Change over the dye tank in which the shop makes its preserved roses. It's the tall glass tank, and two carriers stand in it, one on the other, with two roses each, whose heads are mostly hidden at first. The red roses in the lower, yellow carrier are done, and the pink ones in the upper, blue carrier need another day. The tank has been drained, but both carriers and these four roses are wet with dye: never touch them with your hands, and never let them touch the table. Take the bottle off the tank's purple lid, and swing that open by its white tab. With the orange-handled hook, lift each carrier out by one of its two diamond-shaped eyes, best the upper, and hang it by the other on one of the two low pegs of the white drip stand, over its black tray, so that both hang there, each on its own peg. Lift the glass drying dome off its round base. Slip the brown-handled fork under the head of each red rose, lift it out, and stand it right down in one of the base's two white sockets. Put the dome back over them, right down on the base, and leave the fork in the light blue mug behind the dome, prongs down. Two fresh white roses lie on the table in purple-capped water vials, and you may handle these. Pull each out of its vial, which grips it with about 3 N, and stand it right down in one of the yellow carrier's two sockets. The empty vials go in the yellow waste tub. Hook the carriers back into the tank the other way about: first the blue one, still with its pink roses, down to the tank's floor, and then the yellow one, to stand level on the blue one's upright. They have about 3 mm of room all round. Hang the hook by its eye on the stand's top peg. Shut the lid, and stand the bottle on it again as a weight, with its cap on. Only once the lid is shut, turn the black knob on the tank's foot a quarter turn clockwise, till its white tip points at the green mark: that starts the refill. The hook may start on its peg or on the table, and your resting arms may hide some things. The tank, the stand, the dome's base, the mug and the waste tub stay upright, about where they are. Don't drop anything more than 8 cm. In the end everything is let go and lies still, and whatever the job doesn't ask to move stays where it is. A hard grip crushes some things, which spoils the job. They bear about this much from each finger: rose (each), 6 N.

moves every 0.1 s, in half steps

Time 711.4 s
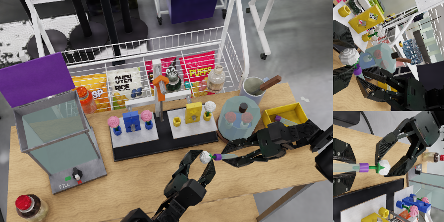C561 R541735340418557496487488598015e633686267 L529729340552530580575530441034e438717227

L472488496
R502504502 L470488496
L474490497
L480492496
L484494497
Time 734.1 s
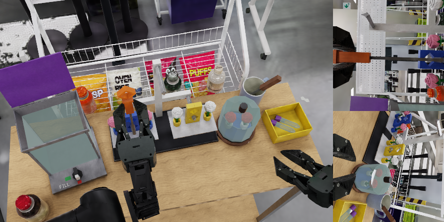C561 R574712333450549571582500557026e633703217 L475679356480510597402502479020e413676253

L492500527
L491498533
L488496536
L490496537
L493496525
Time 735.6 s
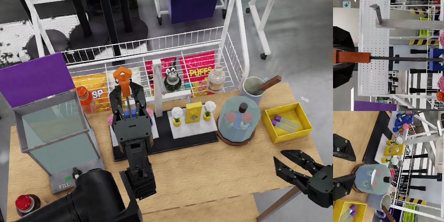C561 R574712333450549571582500557026e633703217 L474673365479510597402502479020e414672256

hold
hold
L502498488
L504498478500502500490
L508500471
L508504469
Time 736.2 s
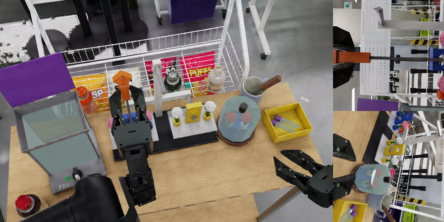C561 R574712333450549571582500557026e633703217 L474671361480510597402502479020e413672255

L511506467
L509508465
L512508449
L515506436
L520498431
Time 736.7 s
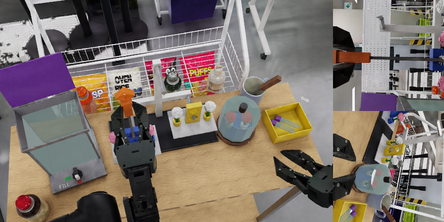C561 R574712333450549571582500557026e633703217 L476671348479510597402502479020e411672252

L520492431
L515496456
L508460481
L497420493
L495378505
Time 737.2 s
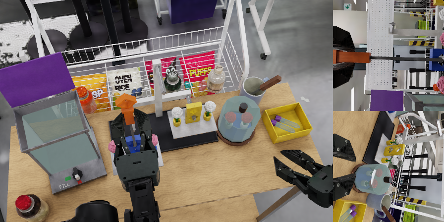C561 R574712333450549571582500557026e633703217 L478660341480512597402502480020e410666253

L493382513
L485386523
L479388530
L477388534
L476392536
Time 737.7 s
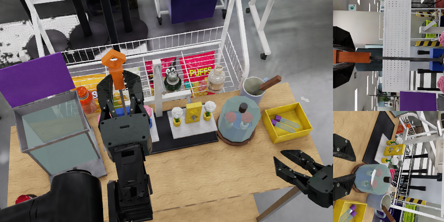C561 R574712333450549571582500557026e633703217 L475635346481511598402502480020e411652257

L459414530
L440436524502494498490
L427470518500490500490
L426492511498492500490e472486459
L425504507498492500490e470492455
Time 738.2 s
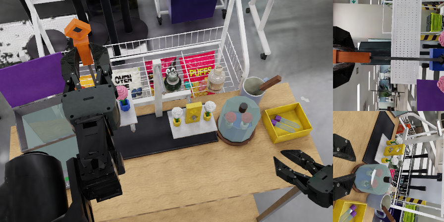C561 R574712333450549571582500557026e633703217 L459621351476510597403502476020e406644251

L425506505500490500490
L427510506500492500490
L425512507498492500490
L450508506498494500490
L452508504500494498490
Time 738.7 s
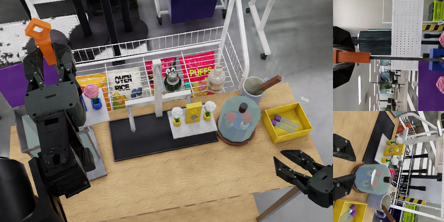C561 R574712333450549571582500557026e633703217 L444622352470510595405502470020e401645242

L438510506500494498490
L427510506498492500490
L450508504498494500490
L461514502
L465516503500498500490
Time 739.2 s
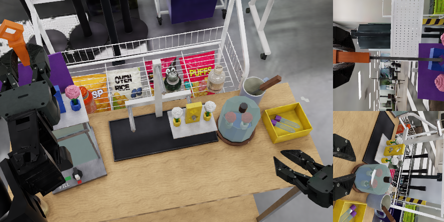C561 R574712333450549571582500557026e633703217 L431624353467510594406502466020e398646235

L465516503
L475516503
L475514501
L479512502
L483512503
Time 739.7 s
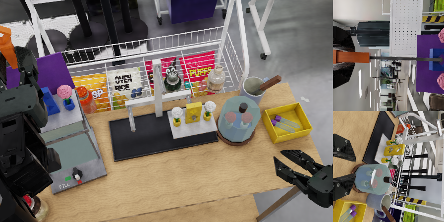C561 R574712333450549571582500557026e633703217 L425626353466509594406502466020e397647231

L483512503498498498490
L483512503
L483512503
L487510502
L491506502
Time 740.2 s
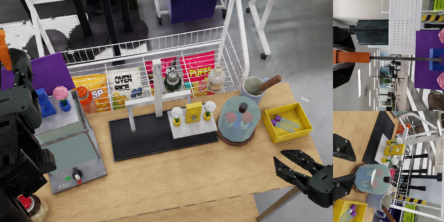C561 R574712333450549571582500557026e633703217 L422627353466510593406502465020e396647229

L495506503
L498506502
L498506502
L498506502
L498504502
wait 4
L498512498500498500490
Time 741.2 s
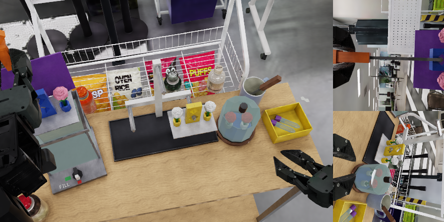C561 R574712333450549571582500557026e633703217 L422628353465510593406503465020e396648229

L499526496
L503542496
L505546497
L504558499
L506564499
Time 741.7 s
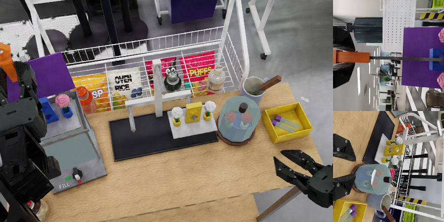C561 R574712333450549571582500557026e633703217 L421638353464510593407503464020e395651226

L506574499
L506576499
L506564499
L507564497
L504566499
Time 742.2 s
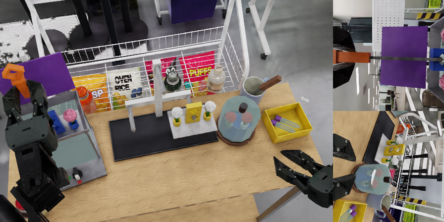C561 R574712333450549571582500557026e633703217 L421655353464510593407503464020e395655223

L506564499
L506564499
L504566499
L504566499
L502564498
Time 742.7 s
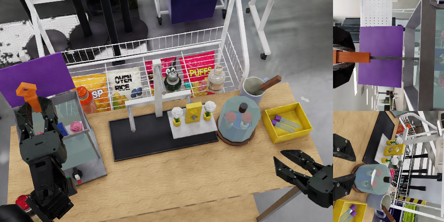C561 R574712333450549571582500557026e633703217 L421671352464510593407502464020e395660222

L502564500
L502566500
L502554500
L502540500
L502530500
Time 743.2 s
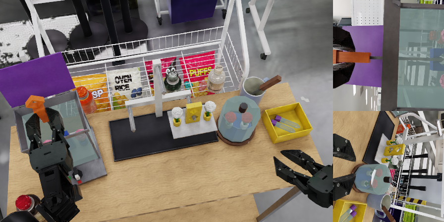C561 R574712333450549571582500557026e633703217 L421684352464510593407502464020e396664222

L502524500
L502520500
L502520500
L502512500
L504512501
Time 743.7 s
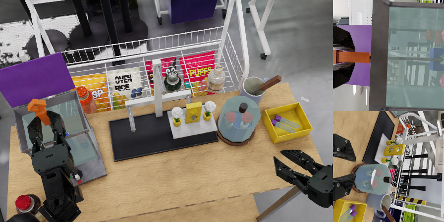C561 R574712333450549571582500557026e633703217 L421687352464510593407503464020e396666223

L504518499
L502522498
L502524498
L502522500
L502516500
